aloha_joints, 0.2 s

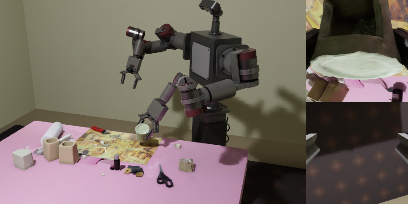R joints 135 -27 -88 -123 84 129 11, 312 -465 144, 30 1 -95, 65 -74 20, 82. L joints 8 69 10 -114 -45 77 38, 415 130 78, 46 -21 -86, -31 87 -38, 71. Camera 946 1736 869, -33 -88 -34, -94 35 0
[0.146, 1.208, 0.182, -1.992, -0.782, 1.346, 0.660, 0.85, 2.360, -0.469, -1.538, -2.151, 1.471, 2.253, 0.194, 0.99]

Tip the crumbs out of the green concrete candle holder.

[0.150, 1.294, 0.271, -2.034, -0.655, 1.479, 0.597, 0.35, 2.360, -0.469, -1.538, -2.151, 1.471, 2.253, 0.194, 0.99]
